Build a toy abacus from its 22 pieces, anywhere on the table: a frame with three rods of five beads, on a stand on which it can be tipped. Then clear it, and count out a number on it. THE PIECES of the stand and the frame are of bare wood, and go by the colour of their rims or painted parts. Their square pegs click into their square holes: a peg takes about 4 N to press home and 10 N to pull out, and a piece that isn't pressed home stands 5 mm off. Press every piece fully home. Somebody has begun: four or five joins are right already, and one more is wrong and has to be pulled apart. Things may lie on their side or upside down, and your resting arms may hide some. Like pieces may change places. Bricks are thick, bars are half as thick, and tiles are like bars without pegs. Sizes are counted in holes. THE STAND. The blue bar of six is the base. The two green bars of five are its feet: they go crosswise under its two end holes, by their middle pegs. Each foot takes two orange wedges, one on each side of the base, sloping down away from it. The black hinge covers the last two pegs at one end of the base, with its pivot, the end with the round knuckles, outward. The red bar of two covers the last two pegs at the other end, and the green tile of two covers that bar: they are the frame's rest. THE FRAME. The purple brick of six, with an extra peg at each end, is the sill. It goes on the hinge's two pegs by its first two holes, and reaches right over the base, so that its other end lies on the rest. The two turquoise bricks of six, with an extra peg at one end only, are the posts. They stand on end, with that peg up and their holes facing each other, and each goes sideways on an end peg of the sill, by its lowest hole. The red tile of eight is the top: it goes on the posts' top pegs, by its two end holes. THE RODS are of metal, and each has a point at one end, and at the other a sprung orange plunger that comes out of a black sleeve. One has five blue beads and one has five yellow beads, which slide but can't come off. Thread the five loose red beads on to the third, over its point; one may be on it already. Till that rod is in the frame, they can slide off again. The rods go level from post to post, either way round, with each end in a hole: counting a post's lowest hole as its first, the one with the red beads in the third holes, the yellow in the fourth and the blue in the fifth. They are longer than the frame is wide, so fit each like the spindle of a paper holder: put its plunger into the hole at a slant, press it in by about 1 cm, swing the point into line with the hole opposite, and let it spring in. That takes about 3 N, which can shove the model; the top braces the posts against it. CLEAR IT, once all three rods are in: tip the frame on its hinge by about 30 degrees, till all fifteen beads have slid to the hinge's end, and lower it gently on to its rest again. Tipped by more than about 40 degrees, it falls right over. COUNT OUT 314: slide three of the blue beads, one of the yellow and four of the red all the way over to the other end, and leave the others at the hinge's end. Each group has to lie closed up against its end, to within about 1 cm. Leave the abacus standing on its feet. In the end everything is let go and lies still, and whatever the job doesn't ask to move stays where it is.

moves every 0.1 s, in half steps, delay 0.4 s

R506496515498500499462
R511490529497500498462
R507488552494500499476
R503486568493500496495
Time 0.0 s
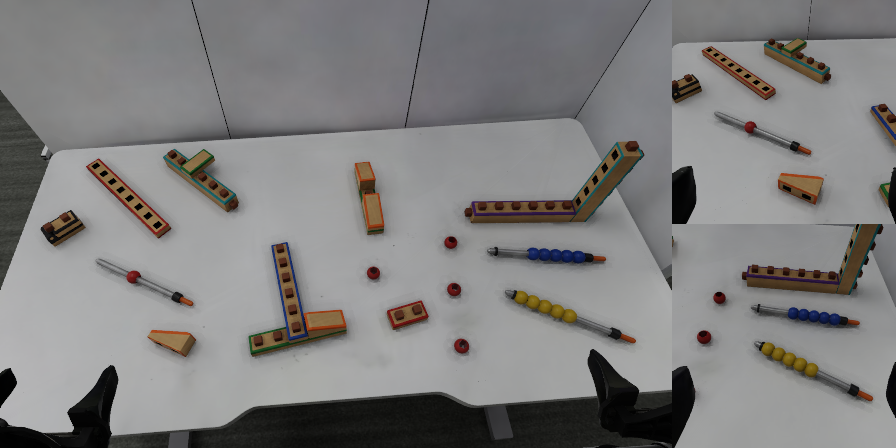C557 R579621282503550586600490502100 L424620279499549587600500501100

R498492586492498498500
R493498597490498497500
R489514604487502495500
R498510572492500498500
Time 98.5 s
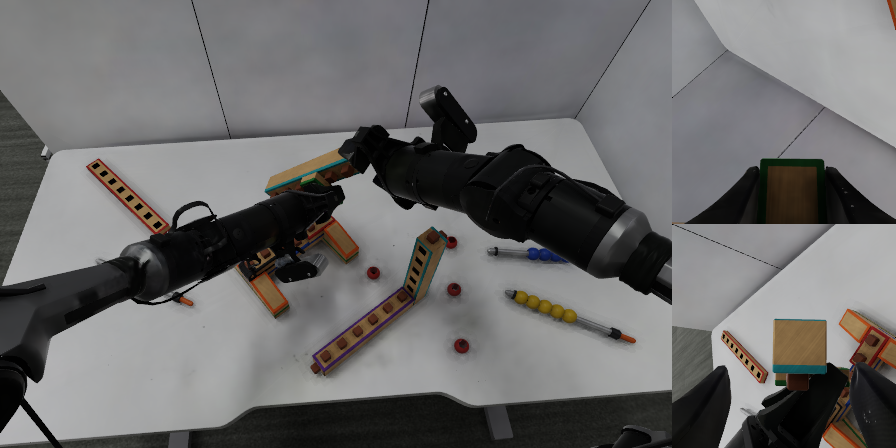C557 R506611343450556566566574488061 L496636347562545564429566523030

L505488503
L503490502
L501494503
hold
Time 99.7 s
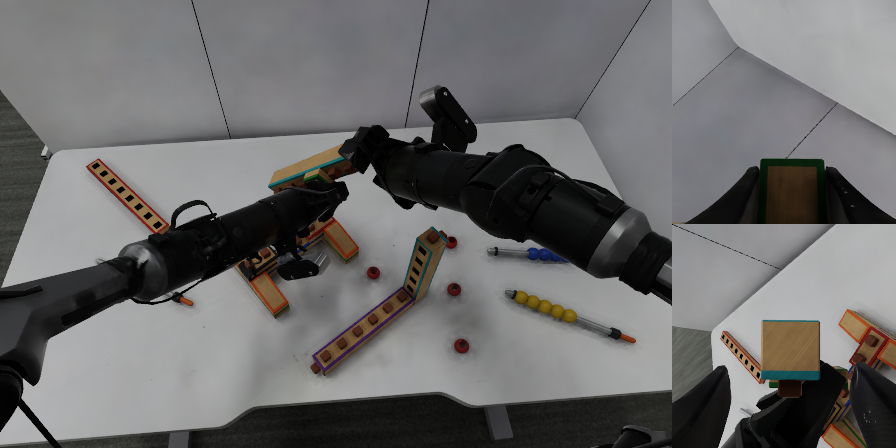C557 R506611343450556566566574488061 L497633347564542564430567526030

R472518530
R482508520
R490500510
R495494504503500502460
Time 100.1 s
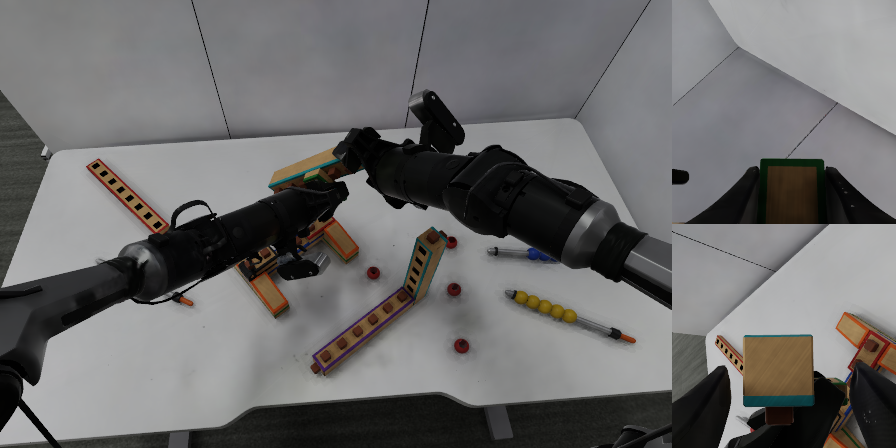C557 R503616347451557566566573486061 L497633347564542564430567526030

R496492503503500502460
R496494503502500501460
R500500500500500500469
R500500500501500498470
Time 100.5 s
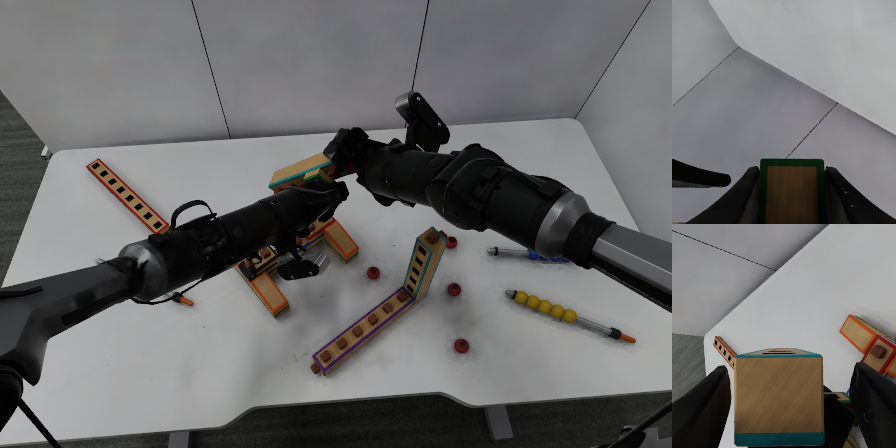C557 R501619349451557566566573486054 L497633347564542564430567526030

R500500500501500498470
hold
hold
hold
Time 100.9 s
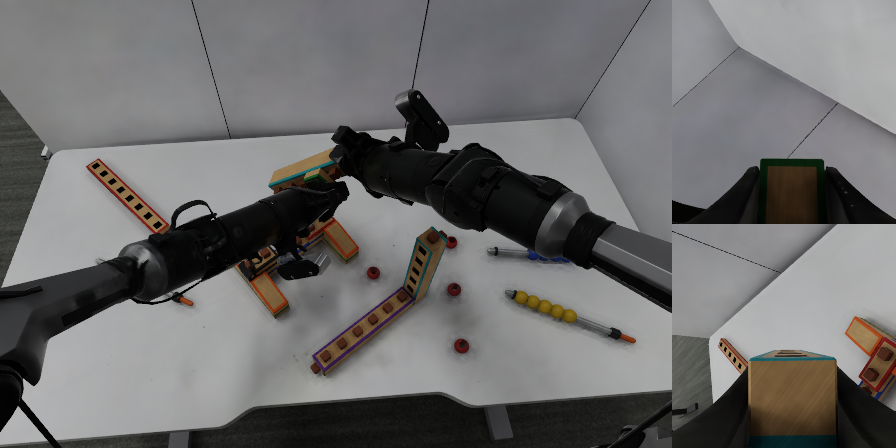C557 R500618350450556567565575487032 L497633347564542564430567527030

hold
R508492509504502500490 L501508494499502502490
R514484520506504501490 L501514489498502503490
R521476528511504501490 L502520485497504505490
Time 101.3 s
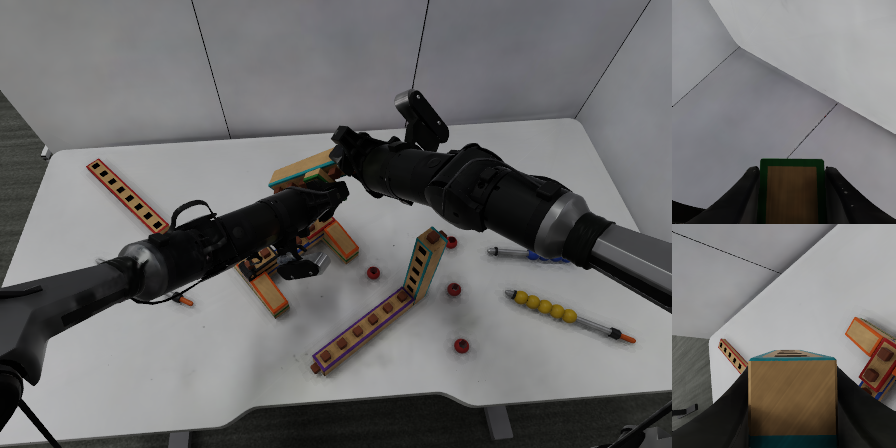C557 R500618350450556567565574487032 L497633347564542564430567527031

R529470537512506502490 L503526479495504509490
R536464546517508503490 L503532474494506510490
R541458553519510504490 L502538471494506510490
R540460550515510506490 L502536471494506510490
R540460550515510506490 L502536471494506510490
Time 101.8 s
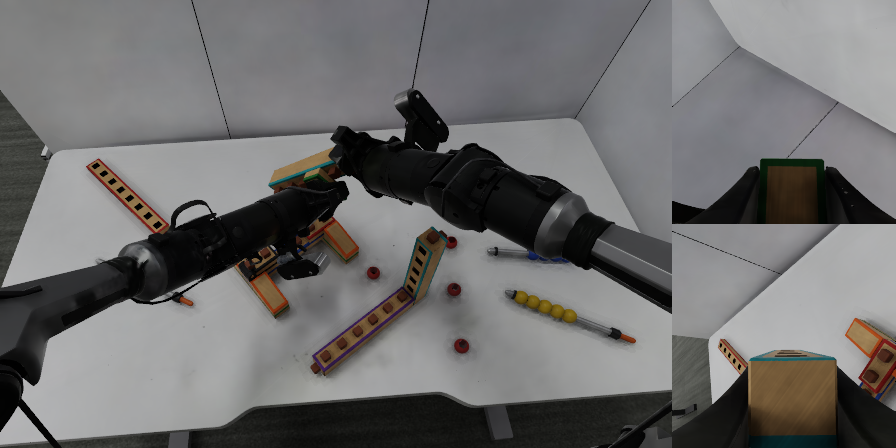C557 R500617350451555567566574488032 L497633347564541564430567527031

R541460549515510506490 L502536471494506510490
R541460549515512506490 L502536471494506510490
R541460549516512504490 L502536471494506510490
R540462548515512506490 L502536471494506510490
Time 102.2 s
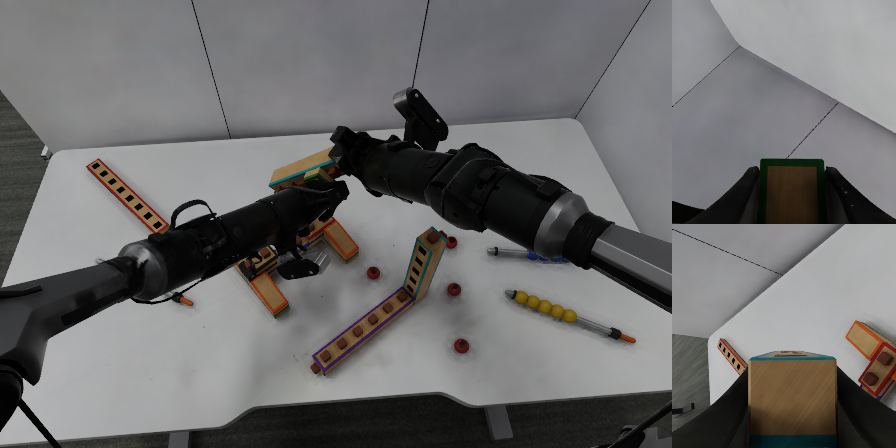C557 R500617350450555567567574489032 L497632347564541564431567527031

R540462548515510506490 L502538471494506510490
R540462548515510506490 L502538471494506510490
R540462548515510506490 L502536471494506510490
R540462548515510506490 L502538471493506512490
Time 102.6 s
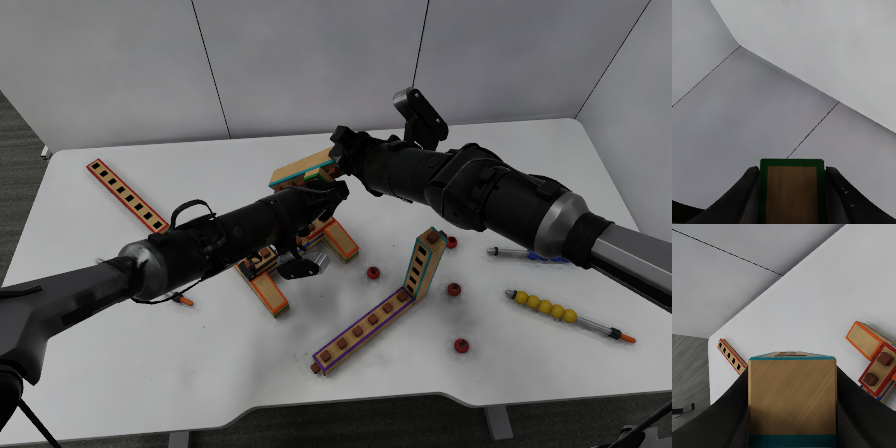C557 R500617350451555567567574489032 L497632347565541564431567527031

R541456549515510506490 L497546473490504513490
R541450546516510509490 L492554477488500514490
R541448549516512509490 L490556476487500515490
R543444550517512510490 L489558475487500515490
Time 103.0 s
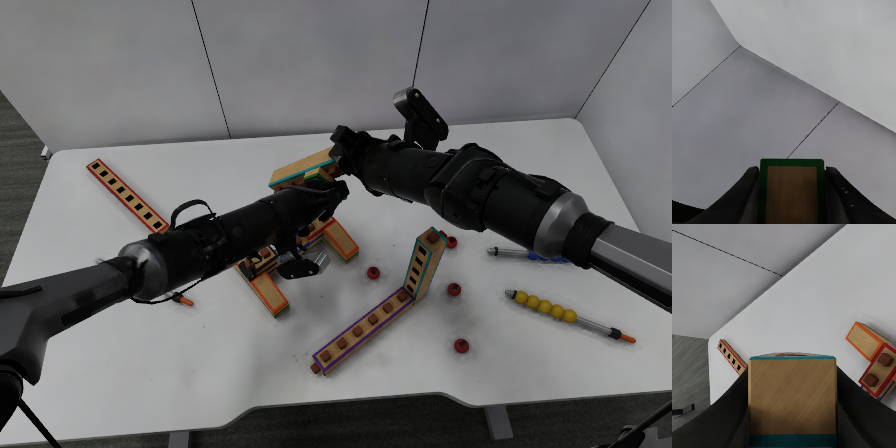C557 R500617350451555568567574489032 L497632347565541564431567527031

R541446549517512510490 L489558475487500515490
R541446549517512510490 L489558475487500515490
R541446549517512510490 L489558475487500515490
R541446549517512510490 L489558475487500515490
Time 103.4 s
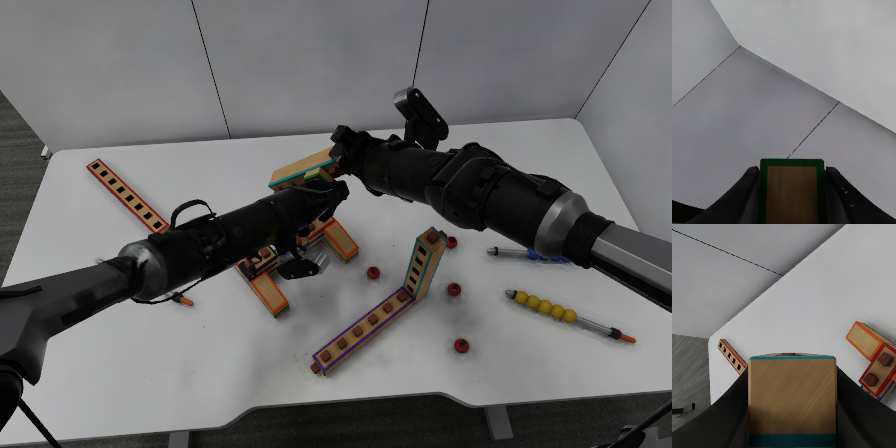C557 R500617350450555567567574489032 L497632347565541564431567527031

R541446549517512510490 L489558475487500515490
R541446549517512510490 L489558475487500515490
R541446549517512510490 L489558475487500515490
R541446549517512510490 L489558475487500515490
R541446549517512510490 L489558475487500515490
R541446549517512510490 L489558475487500515490
R543442550517512510490 L490560474487500515490
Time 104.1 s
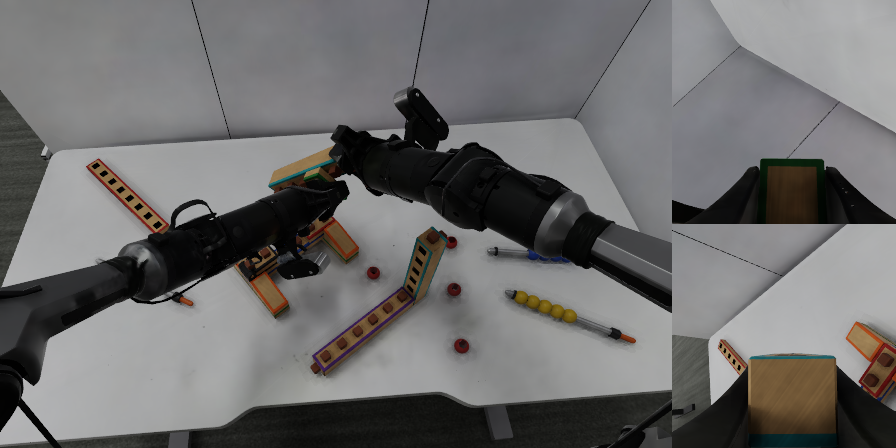C557 R500617350450555567566574489032 L497632347565541564431567527031

R544440552518512513490 L491562472486500517490
R544438552518514513490 L492564470486502517490
R545436555520514514490 L493566468486502517490
R543436554520514514490 L492564470486502517490
